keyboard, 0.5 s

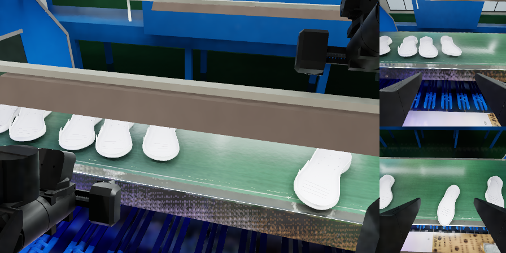R 262 193 499, 17 65 74, 97 1 -23, 86. L -184 380 446, 23 34 91, 97 -1 -24, 86. Camera 496, 0 51 86, 100 0 0

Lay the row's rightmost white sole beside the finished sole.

L> d3 f37 w9 k1
